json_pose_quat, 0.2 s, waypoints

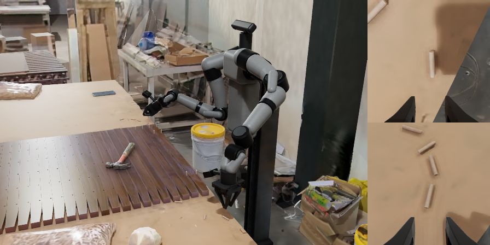R 356 -497 59, 51 -62 -59, -72 -69 10, 24. L 339 584 63, 0 2 -100, -94 -35 -1, 23. Camera 902 1708 826, -31 -89 -34, -94 34 0
{"right": {"position": [0.356, -0.497, 0.059], "rotation": [0.220, 0.829, -0.327, 0.397], "gripper": 0.024}, "left": {"position": [0.339, 0.584, 0.063], "rotation": [0.009, -0.821, 0.570, 0.006], "gripper": 0.023}}

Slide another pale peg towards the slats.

{"right": {"position": [0.361, -0.502, 0.047], "rotation": [0.208, 0.800, -0.383, 0.413]}, "left": {"position": [0.337, 0.581, 0.052], "rotation": [0.002, -0.828, 0.560, 0.002], "gripper": 0.025}}
